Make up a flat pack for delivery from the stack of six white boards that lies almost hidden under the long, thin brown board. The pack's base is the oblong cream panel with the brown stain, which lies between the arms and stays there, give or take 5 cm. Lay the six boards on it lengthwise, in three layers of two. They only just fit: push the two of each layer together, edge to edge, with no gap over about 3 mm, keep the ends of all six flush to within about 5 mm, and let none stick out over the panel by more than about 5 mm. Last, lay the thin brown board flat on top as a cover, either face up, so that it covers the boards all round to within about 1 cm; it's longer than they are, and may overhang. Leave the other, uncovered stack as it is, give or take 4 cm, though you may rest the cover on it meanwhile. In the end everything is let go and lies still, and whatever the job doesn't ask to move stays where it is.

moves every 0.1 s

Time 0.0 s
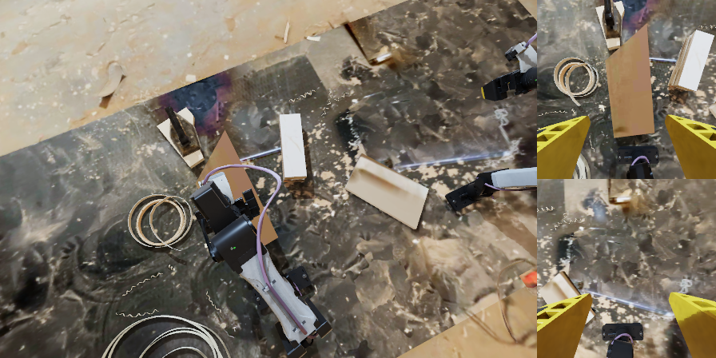C574 R664681377481589541592501540094 L464679283481588543591499541094

L501510503495498500462
L502520505489496500462
L505539510479493502479
L506553511470489505500
L508559508466487513500
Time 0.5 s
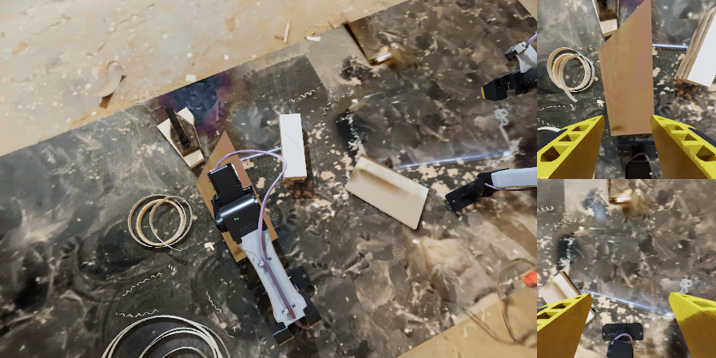C574 R664681377481589541592501540094 L469691288480595524591509541057

L508556504465485521500
L507546500470488531500
L506536500474491538500
L506527502482497544500
L507520506487501547500
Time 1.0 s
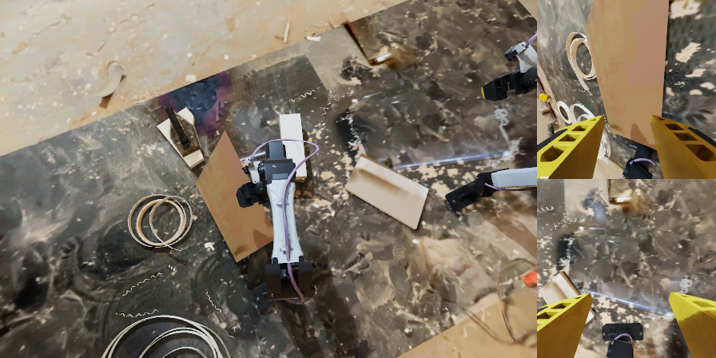C574 R664681377481589541592501540094 L478711293448585490579553532057

L510513509494507548500
L513507514500512547500
L517502516505517545500
L521499520509521542500
L519498520510521536500
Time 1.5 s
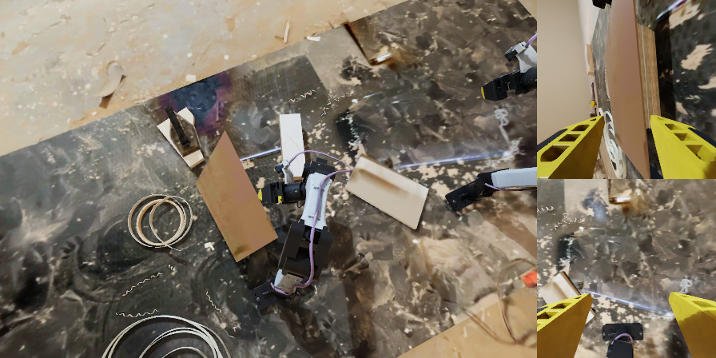C574 R664681377481589541592501540094 L489719298413549503549586516057

L517497518510521530500
L506504513508515521500
L498511509506510515500
L492515506504506510500
L491515504502504508500
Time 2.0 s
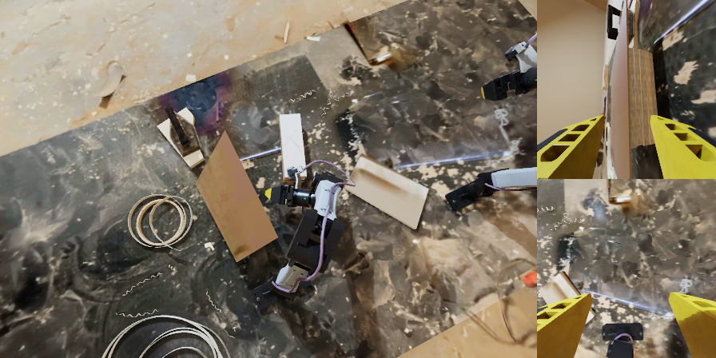C574 R664681377481589541592501540094 L491725301407532520535592518057

L493507503501503506500
L495501504499502506500
L496497503498502506500
L496496501496502506500
L496495501496502506500
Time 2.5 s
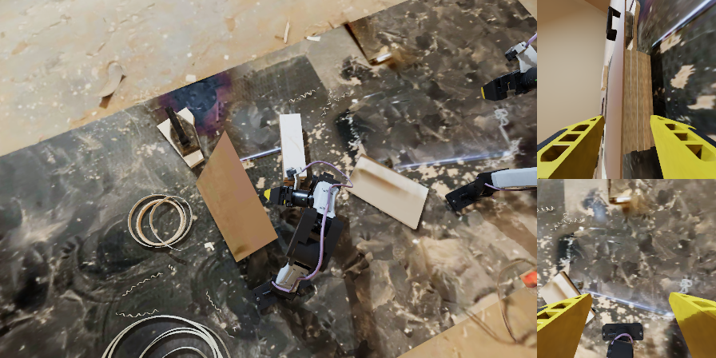C574 R664681377481589541592501540094 L491728302407531522535591521057

L496495500496502506500
L496496499496501505500
L497497499496501504500
L498498498497500503500
L499498499
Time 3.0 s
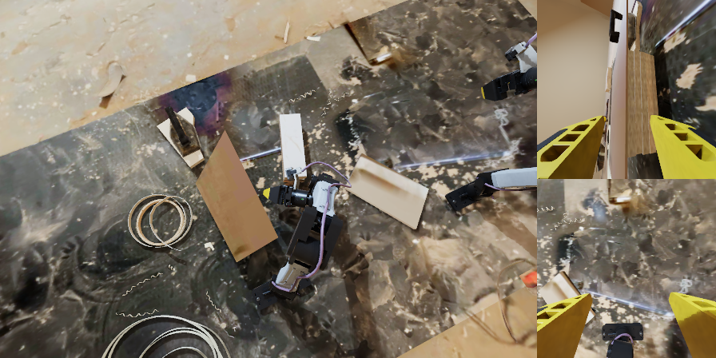C574 R664681377481589541592501540094 L490727302406527522530594517057

hold
hold
hold
hold
hold
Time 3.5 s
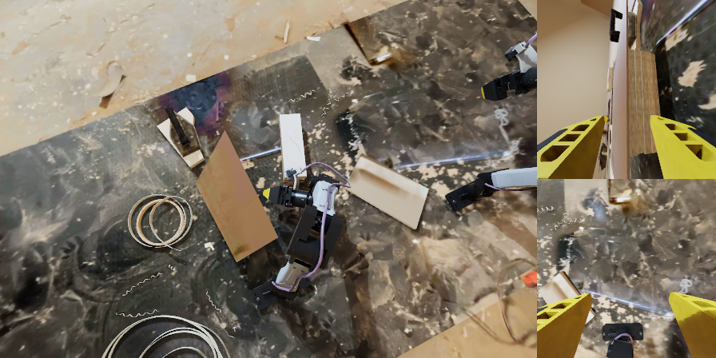C574 R664681377481589541592501540094 L490726302406526522530594516057

hold
hold
hold
hold
L495503499500500499495
L490506498500500499495
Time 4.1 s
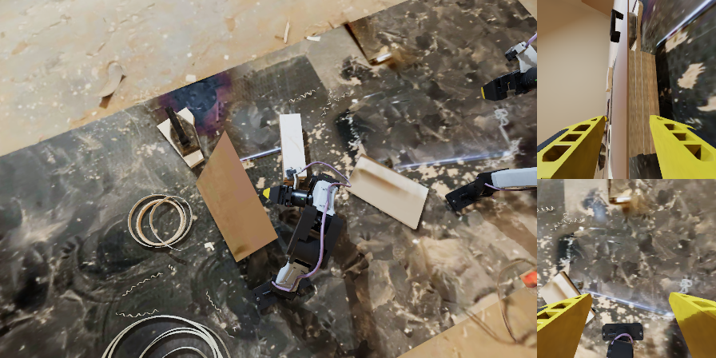C574 R664681377481589541592501540094 L489727302406526521530594517054

L484508496
L481507495
L483501498
L486498501503503499500
L488497503503503500500
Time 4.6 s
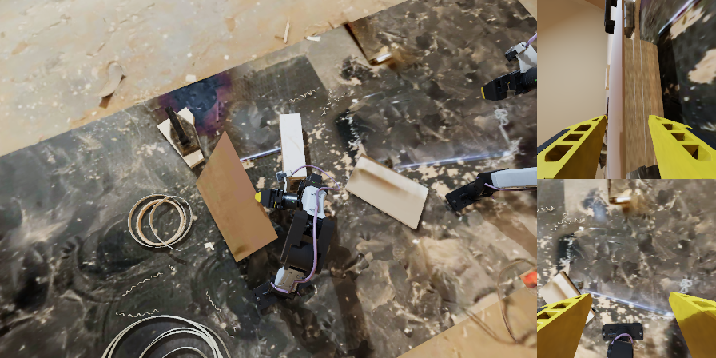C574 R664681377481589541592501540094 L482731299406528519531594515053

L489497502503503500500
L489496502503502501500
L489496501503502501500
L490495502503502501500
L491494502503502501500
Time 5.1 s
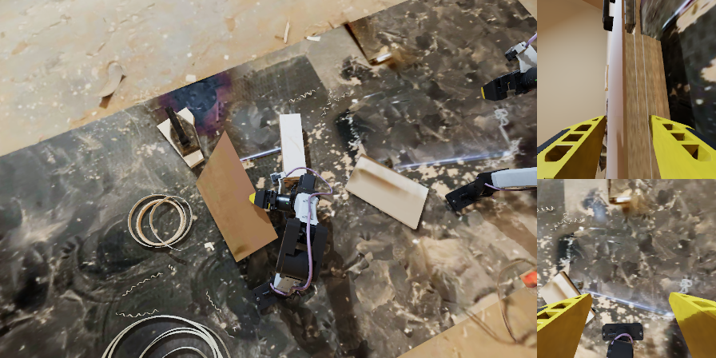C574 R664681377481589541592501540094 L477731299406528520531594515053

L495494503503502500500
L498493503504502500500
L500494502503502501500
L500495501503501501500
L500495500503501501500
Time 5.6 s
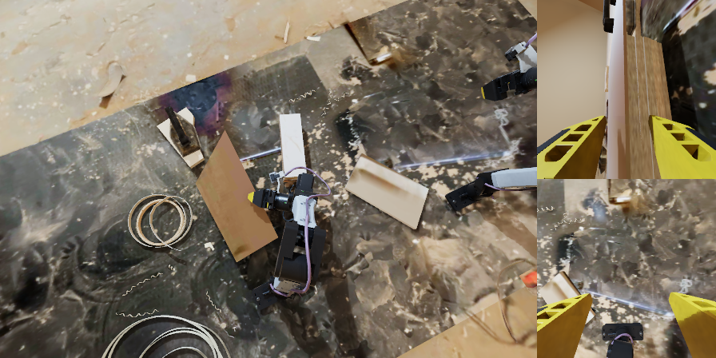C574 R664681377481589541592501540094 L477731300406528521531594515053

L500495500503501501500
L500495500
L500495501
L500497501
hold
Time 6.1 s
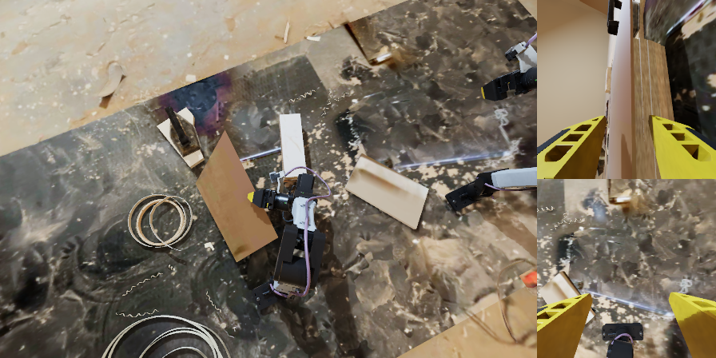C574 R664681377481589541592501540094 L476730300406527522531594517053

hold
hold
L500500499500500499460
L500499499500500499460
L500498500500500499466
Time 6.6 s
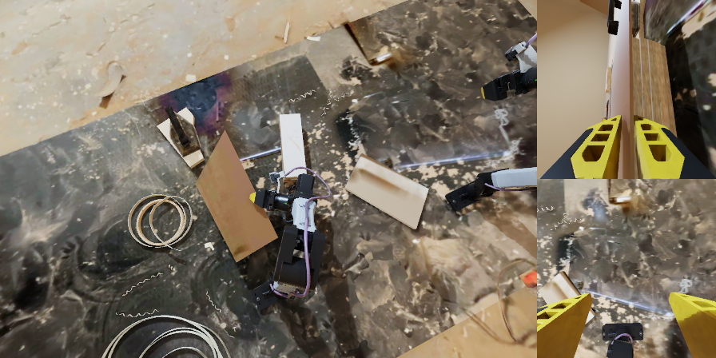C574 R664681377481589541592501540094 L476729299406525522529594516012

L500497500500500500487
L499493500501499497491
L500496501503499490500
L500488502505499489500
L499479503505499490500
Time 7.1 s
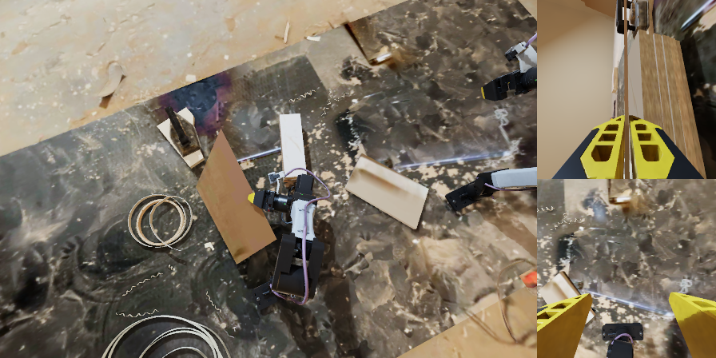C574 R664681377481589541592501540094 L475723298405523522527595514004

L501466507504499492500
L503455510502500496497
L512461524501503499497
L520473536500507500497
L533489552498511501497
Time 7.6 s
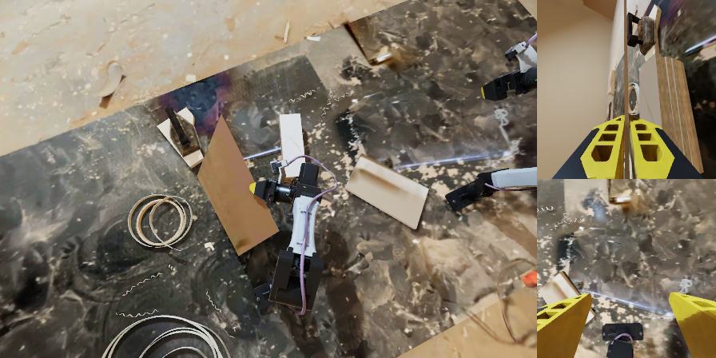C574 R664681377481589541592501540094 L478710305407527526532593518004

L545500565496514501497
L555505571497515501497
L560504570500514500497
L565502565501514500497
L568501560501513500497
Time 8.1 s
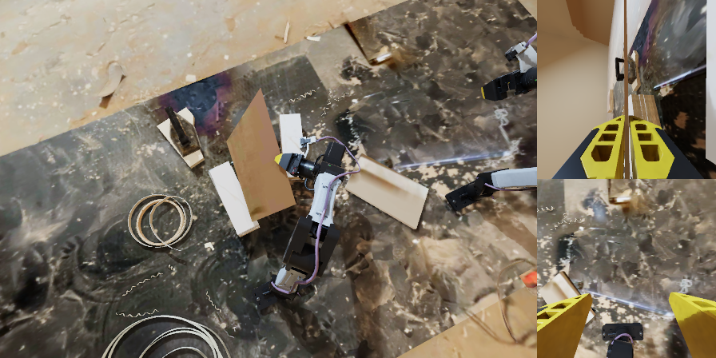C574 R664681377481589541592501540094 L500712330414528543534594508004

L570502552501513500497
L570503546500512500497
L559512535499510501497
L549520528498508501497
L530530517498504502497
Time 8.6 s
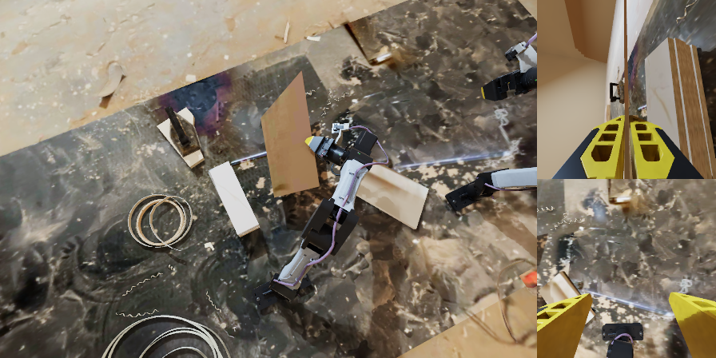C574 R664681377481589541592501540094 L524715346421528555536593504004

L517535512
L508531508
L505523507
L505514505503500498497
L504510504503500499497
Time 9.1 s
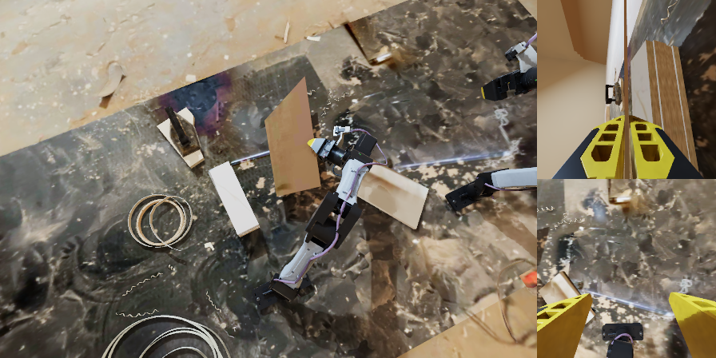C574 R664681377481589541592501540094 L527723348422528556535594502004

L503509503
L503509503
L503508503
L503508502
L503508502
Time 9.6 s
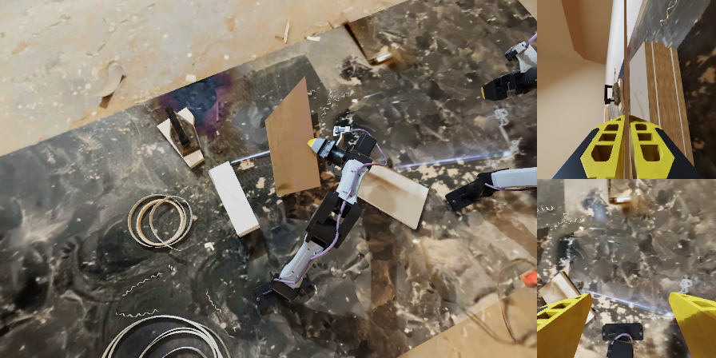C574 R664681377481589541592501540094 L527724348422528556535594502004

L502506501
L502502501
L502499501
hold
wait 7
L500499501500500499540
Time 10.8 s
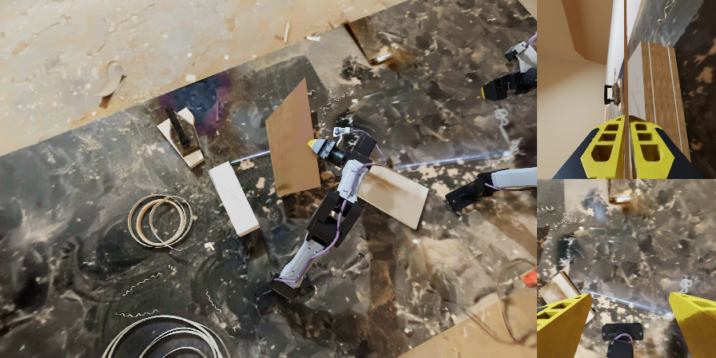C574 R664681377481589541592501540094 L527725348422527556534594503010

L500500501500500499540
L500506500500500499540
L499513499499500500540
L499520499499500500540
L499525498498500500527
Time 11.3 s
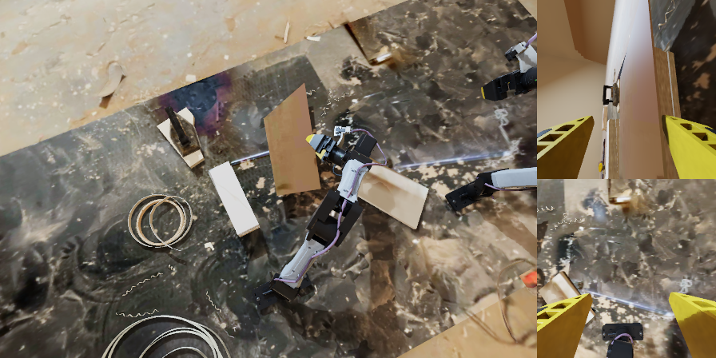C574 R664681377481589541592501540094 L528726349422527557536593506087

L504523495497500501510
L510521492496500501500
L517515491495501502500
L522507490496500501500
L519496490496501502500
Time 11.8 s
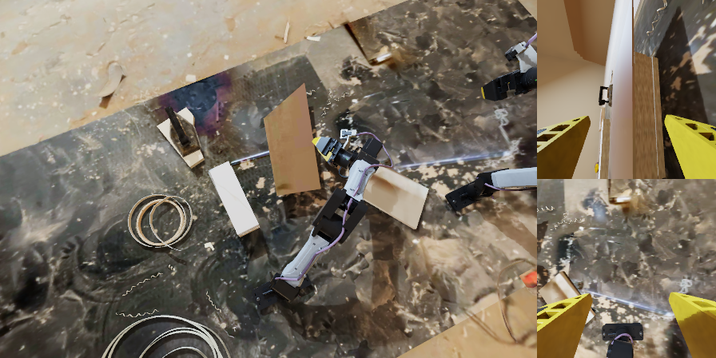C574 R664681377481589541592501540094 L536730349423527558538592507094

L513489489495502502500
L501472489494506504500
L494456492494510504500
L486444495495511501500
L484436502498511496500
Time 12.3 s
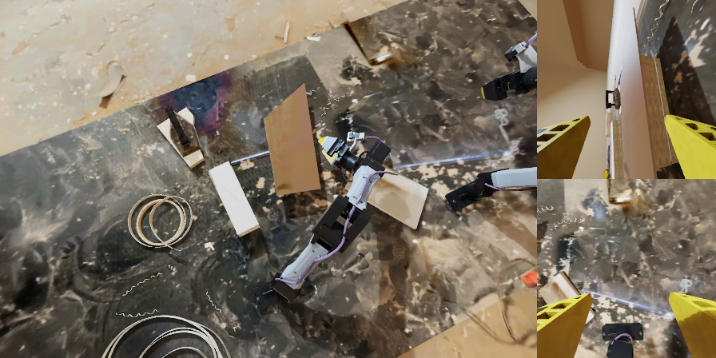C574 R664681377481589541592501540094 L538720345427526563534594500094

L464452507496505489500
L440477508490499485500
L419498502485494480500
L411508494483493476500
L414509479483492472500
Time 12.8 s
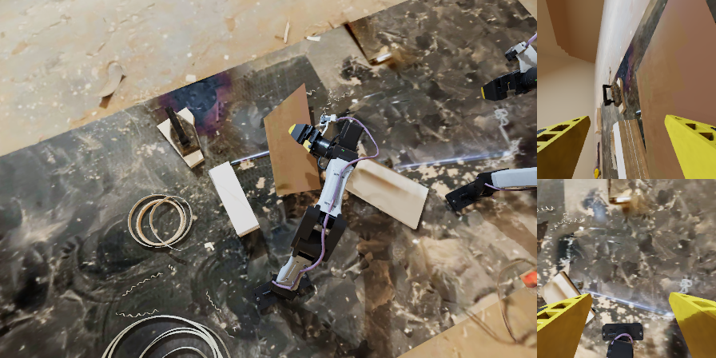C574 R664681377481589541592501540094 L510710348428543554551586501094

L421507470486492468500
L428507459489490465500
L432510450490489463500
L440514439493487460500
L447515432495485457500
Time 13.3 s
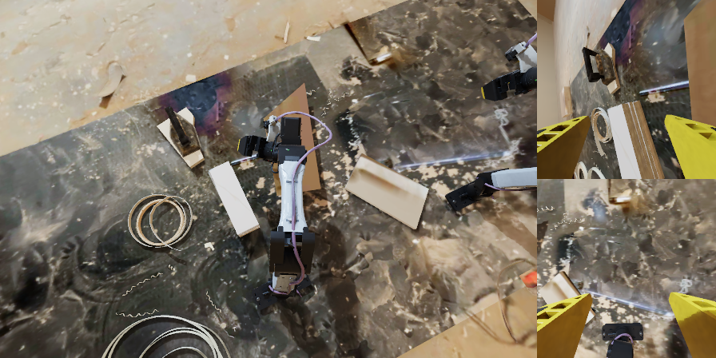C574 R664681377481589541592501540094 L475710333439572534579561511094

L460515425498483454500
L471513423502482453500
L488512427505483455500
L501510435507485458500
L512508453507490465500
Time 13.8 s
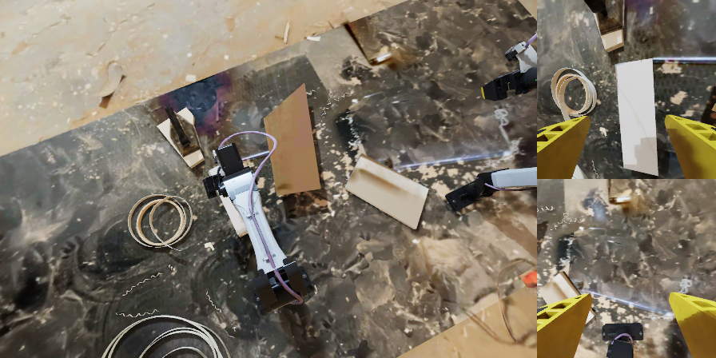C574 R664681377481589541592501540094 L457712306468591524589520541094

L517506466507494471500
L520505480505498480500
L520504488504501486500
L518502493503503490500
L515501493502503492500
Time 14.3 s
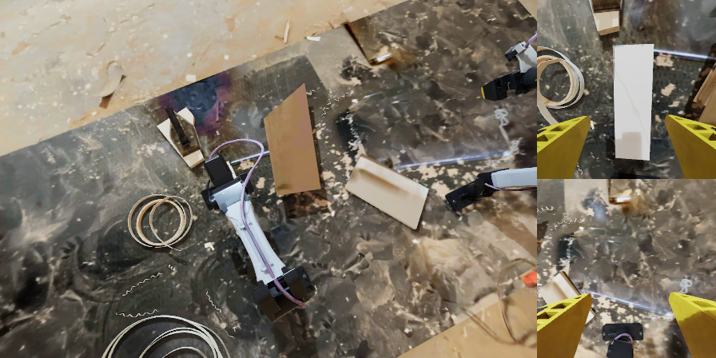C574 R664681377481589541592501540094 L458713301480594526588505547094

L513500493502503493500
L513500493502502493500
L511500494502502495500
L507500497501502496500
L504501499
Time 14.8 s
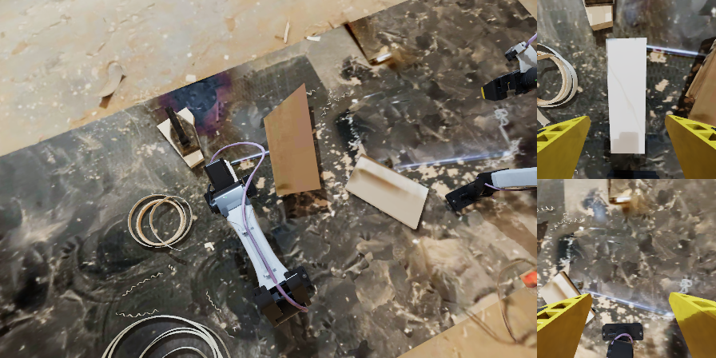C574 R664681377481589541592501540094 L462713299486595528589500546094

hold
hold
hold
hold
hold
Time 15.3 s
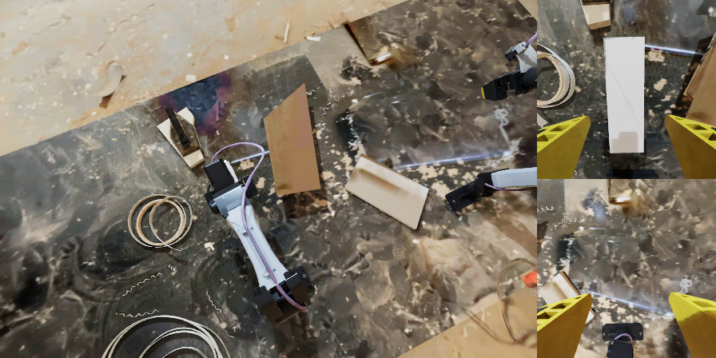C574 R664681377481589541592501540094 L462713299487595529589498545094

L498514501
L496527502
L495543502
L494549505
L493542509503499502500
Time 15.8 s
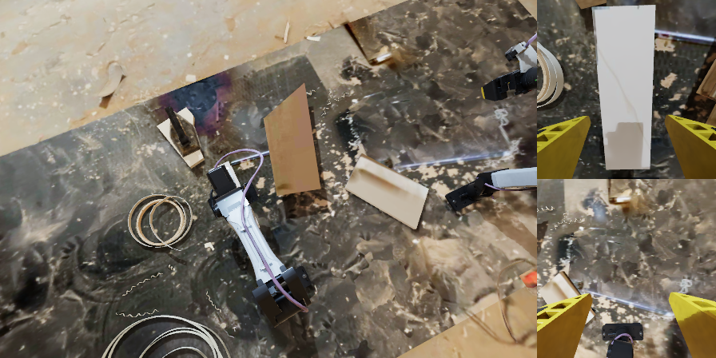C574 R664681377481589541592501540094 L463726297489596525589498545094

L493533512504500503500
L492517513505500503500
L493507511504500503500
L494503509503499502500
L496503506
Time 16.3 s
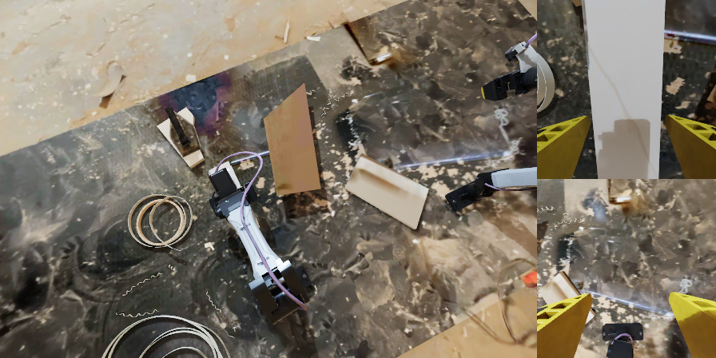C574 R664681377481589541592501540094 L461731299487595529589499545094

L497504504
L498504503
L498504502
L499503501
hold
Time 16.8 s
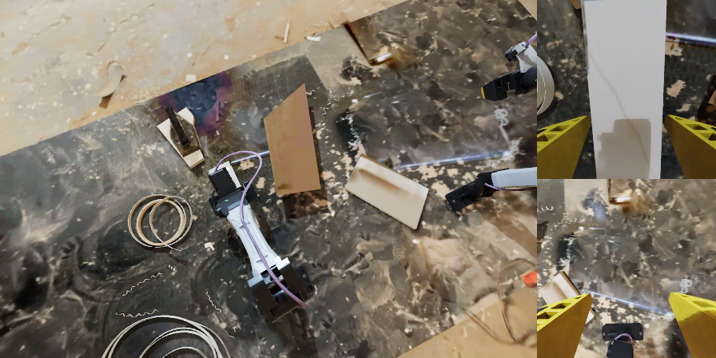C574 R664681377481589541592501540094 L461732300487595529589499545094

hold
hold
hold
L500501499499500500460
L500501499499500500460
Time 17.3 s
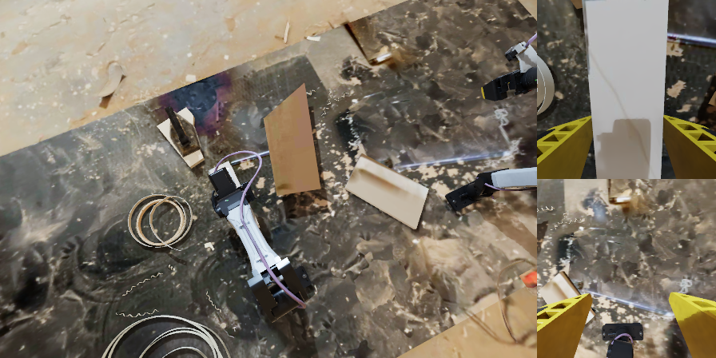C574 R664681377481589541592501540094 L461732300486595529589499545078

L500501499499500500460
L501501499499500500460
L502489499500500500460
L502476499
L517470497500505500490
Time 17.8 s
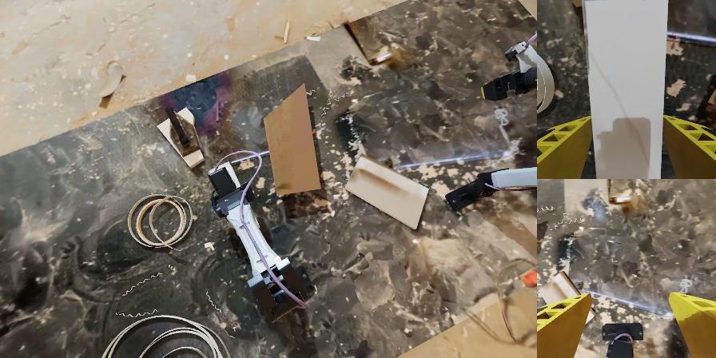C574 R664681377481589541592501540094 L461732299487595527589499545079

L531464497500510500490
L555471496503518501490
L572476494505524502490
R493506492500498500500 L581484487506528502490
R485512485499496499500 L584491478504530501490
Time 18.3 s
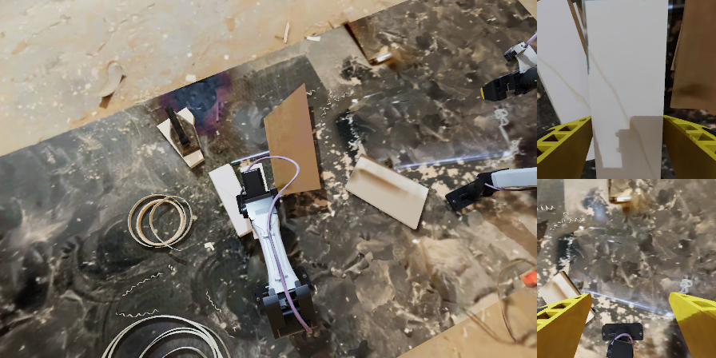C574 R663683376481590540591501541094 L487727295495596528598499519079

R471523470499491499500 L579493473503531500490
R461528460499489499500 L577491470504532500490
R455533453500489499500 L575489467505534500490
R453534453500490499500 L575489464504536499490
R453536455501491499500 L574493461504538499490
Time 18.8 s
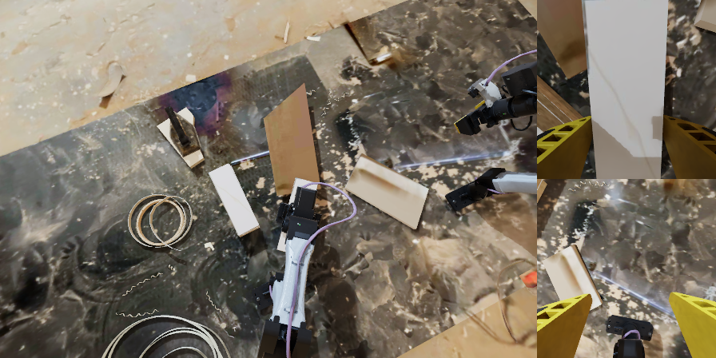C574 R646697355476592530578500562094 L520727282510596527595499469079

R453537458501493500500 L573498461503538498490
R452537459501494500500 L571508460503537498490
R451536459501495501500 L569515463503536497490
R449536459501495502500 L569521465504534496490
R448538459500494501500 L570524466504532495490
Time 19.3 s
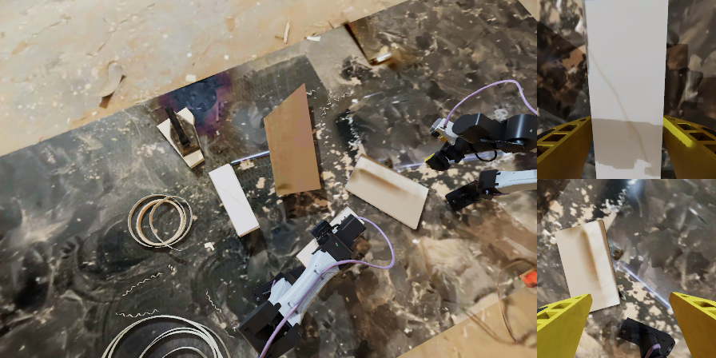C574 R627713333474594522563499577094 L547736262520597515564499423079

R448538460500494501500 L567523468505530494490
R448537460500494502500 L563520470505528492490
R454532465500495502500 L548521482505518491490
R460527470500496503500 L536525491505510491490
R469519480500498503500 L524521500504504492490
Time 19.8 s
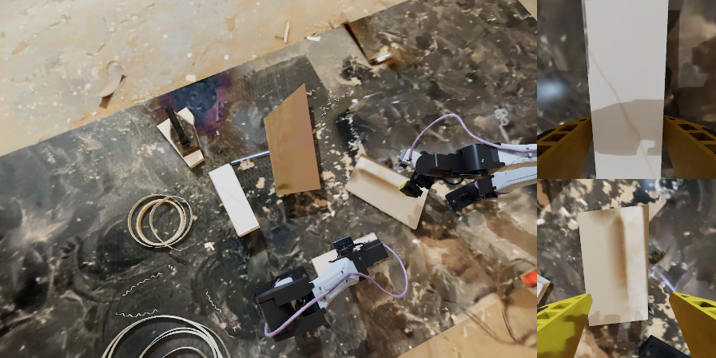C574 R610727316474595516552500585094 L562750250523597508539499408079

R476513485500499503500 L519515504504501492490
R485507493 L518503506504501492490
R491502497 L512499503502501494490
R494499500 L508496502501501496490
R496499500 L507496501501501497490
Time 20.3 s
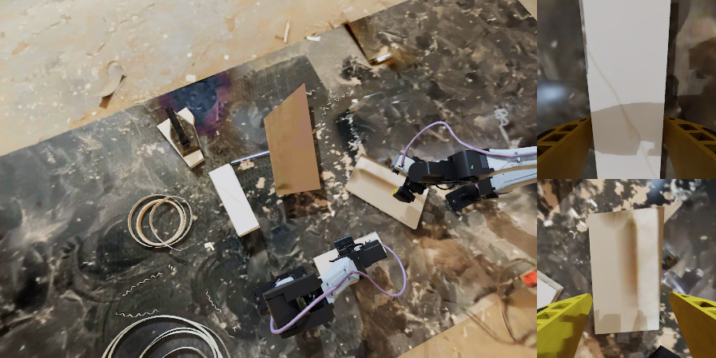C574 R606730313472595515551501586094 L565753251527596510539499408079

R497499500 L507496502502501497490
R498499500 L507496502502501497490
R498499501 L507496502501501497490
R498499501 L507496501501501497490
R498498501 L507496501501501497490
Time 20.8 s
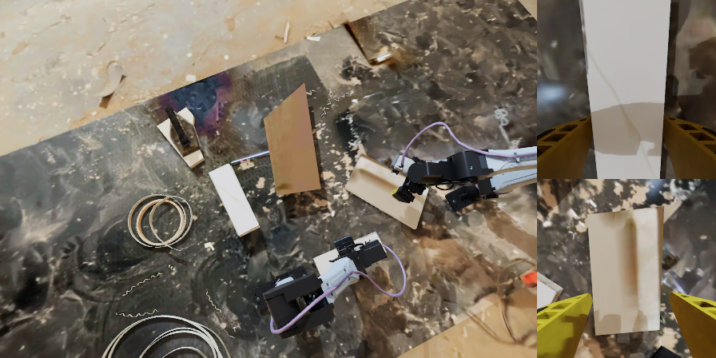C574 R606730313472595516552501586094 L565753251527596510538499408079

R498498500 L507496502501500497490
L505497502
L504497502
L502498501
L501498501
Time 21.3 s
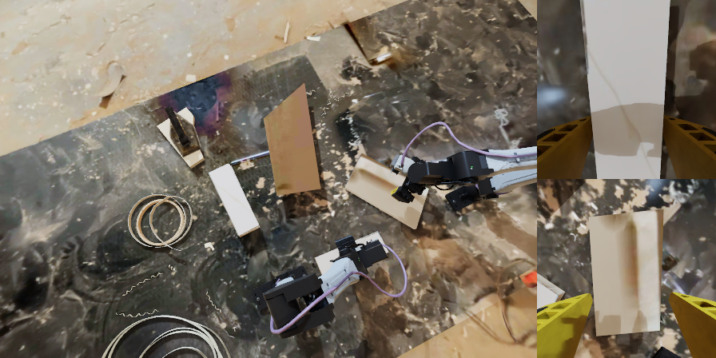C574 R605730313471594517552501586094 L566753252529595511538499408079

hold
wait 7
L500498500500500500517
L500499500500500500517
L499499500500500500515
L496501499
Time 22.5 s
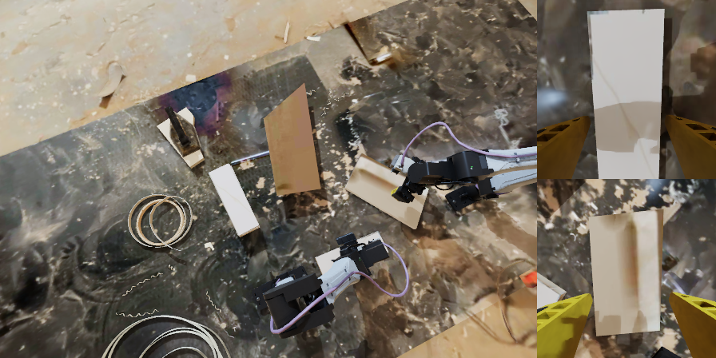C574 R605730313471594517552501586094 L568752252531594512538499408094

L493489498
L492477498
L479467511499493502500
L466465522499485503500
R494501489500495500500 L442471534497475505500
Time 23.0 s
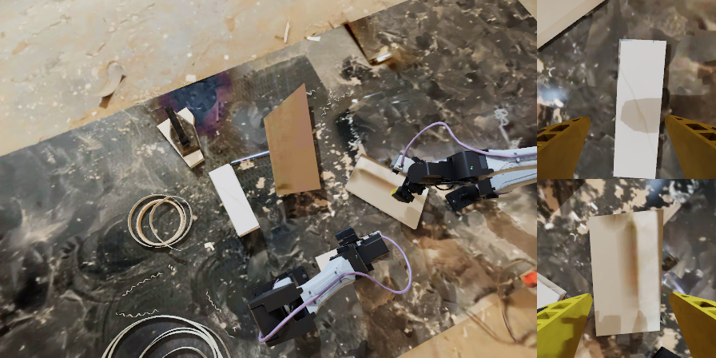C574 R605730313471594517552501586094 L564739259534592518547499412094

R486502478500490500500 L428477537496470507500
R472503457501481500500 L420478535495466506500
R461503442501475501500 L420476531494465506500
R453503432500470501500 L420481529494464505500
R451503428500468502500 L420487528494463504500
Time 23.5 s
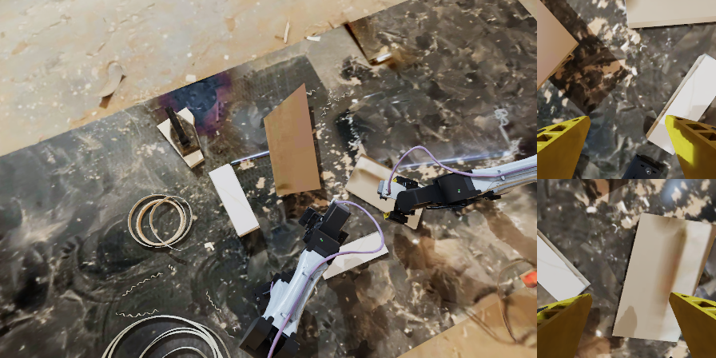C574 R594732293470595510527499596094 L534727278520593532586499449094

R450503428499466502500 L419496527493463503500
R452503426499465502500 L421499527494464502500
R454504427499465501500 L423496529495467501500
R456505428499465500500 L425494530495469500500
R465506438500468498500 L425491527496471500500
